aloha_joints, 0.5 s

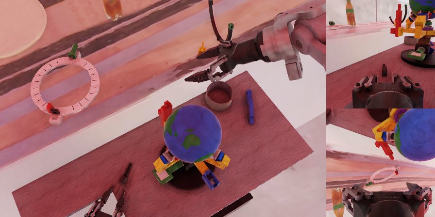R joints 34 63 -86 67 -88 24 54, 568 46 188, -8 82 -57, -91 17 38, 102. L joints 118 -55 -11 -113 -15 -20 -23, 309 196 -75, 95 -17 -27, -17 -99 0, 33. Camera 99 29 882, 45 8 -89, 18 -98 0
[2.055, -0.957, -0.196, -1.964, -0.269, -0.347, -0.408, 0.33, 0.587, 1.103, -1.502, 1.177, -1.528, 0.426, 0.938, 1.00]

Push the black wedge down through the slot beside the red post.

[1.980, -0.976, -0.184, -1.936, -0.290, -0.300, -0.391, 0.33, 0.587, 1.103, -1.502, 1.177, -1.528, 0.426, 0.938, 1.00]
